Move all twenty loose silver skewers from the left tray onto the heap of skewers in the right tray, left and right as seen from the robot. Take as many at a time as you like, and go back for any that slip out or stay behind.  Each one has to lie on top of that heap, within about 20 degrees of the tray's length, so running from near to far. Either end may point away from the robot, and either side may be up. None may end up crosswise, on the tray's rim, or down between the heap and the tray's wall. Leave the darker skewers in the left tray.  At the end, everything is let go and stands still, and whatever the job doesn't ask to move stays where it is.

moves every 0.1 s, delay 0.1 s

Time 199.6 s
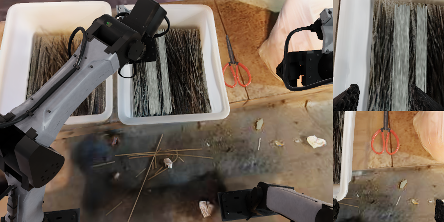C570 R583613318494589546599501511094 L487643347501585552599491512054

L452491464495505508512
L459497471495504508506
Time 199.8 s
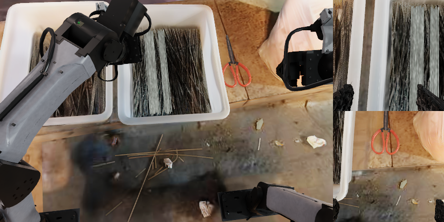C570 R583613318494589546599501511094 L478638341499586551599494512064

L471497482497504506500
L479496488498503504500
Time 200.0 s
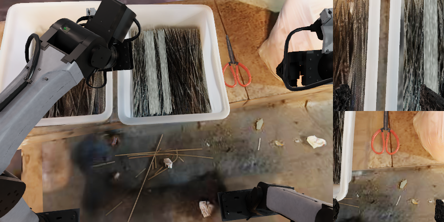C570 R583613318494589546599501511094 L473638337497587549599497511068

L486496492498502503500
L490497494499502502500
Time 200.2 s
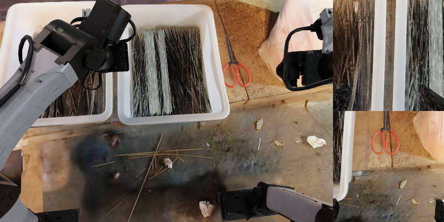C570 R583613318494589546599501511094 L471638336496587549599499510068

L491497495
L491497495
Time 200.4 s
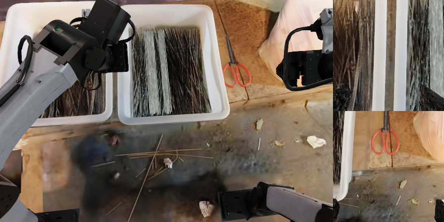C570 R583613318494589546599501511094 L471638336496587549600499510068

L491496495
L491496495
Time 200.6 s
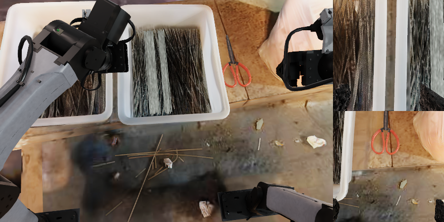C570 R583613318494589546599501511094 L471638336496587549600499509068

L492495496
L495497497
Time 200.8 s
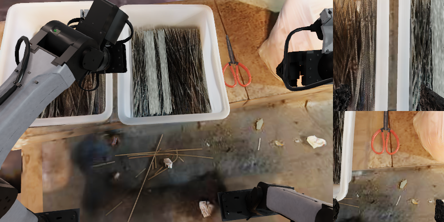C570 R583613318494589546599501511094 L470637335496587549600500509068

L498500498
L500503498
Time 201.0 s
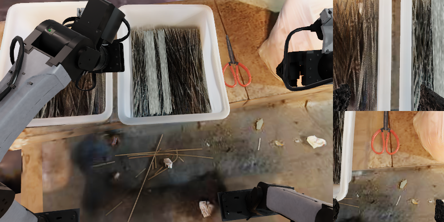C570 R583613318494589546599501511094 L469636335496587549600500509068

L500503499
L500503499
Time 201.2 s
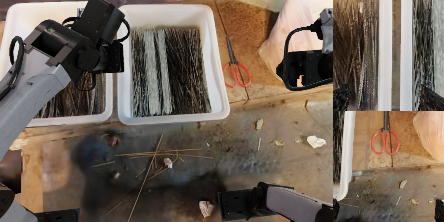C570 R583613318494589546599501511094 L469636335496587549600500508068

L501502500
hold
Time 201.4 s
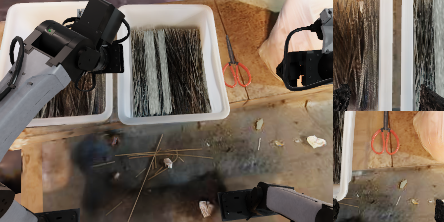C570 R583613318494589546599501511094 L469637334495587549600501508068

hold
hold
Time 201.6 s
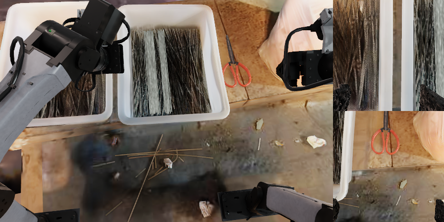C570 R583613318494589546599501511094 L469637334495587548600501508068

hold
hold
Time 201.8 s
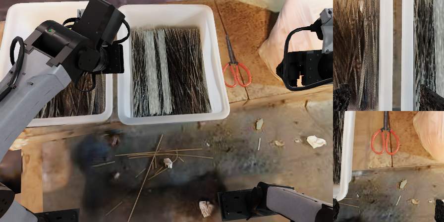C570 R583613318494589546599501511094 L469637334495587548600501508068

hold
hold
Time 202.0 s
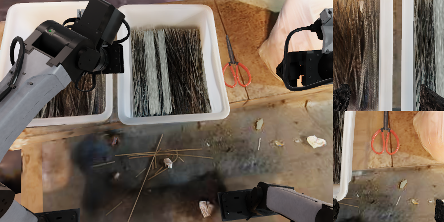C570 R583613318494589546599501511094 L469637334495587548600501508068

hold
hold
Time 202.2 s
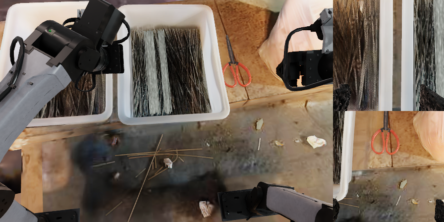C570 R583613318494589546599501511094 L469637334495587548600501508068

hold
hold
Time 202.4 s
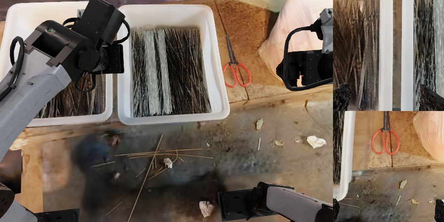C570 R583613318494589546599501511094 L469637334495587548600501508068

hold
hold
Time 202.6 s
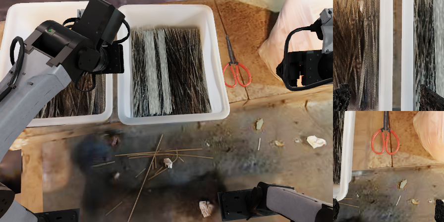C570 R583613318494589546599501511094 L469637334495587548600501508068

done
